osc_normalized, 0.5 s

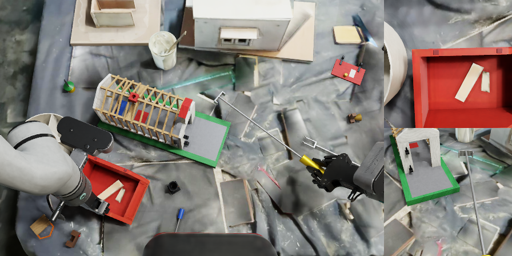R 280 -268 81, 41 50 -76, 77 -64 0, 18. L 191 216 104, -10 4 -99, -39 -92 0, 22. Camera 108 2 853, 32 1 -95, 0 -100 -1

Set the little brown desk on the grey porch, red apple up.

[0.000, 0.000, 0.000, 0.000, 0.000, 0.000, 1.00, -0.265, 0.243, 0.000, 0.102, 0.250, -0.017, 0.29]
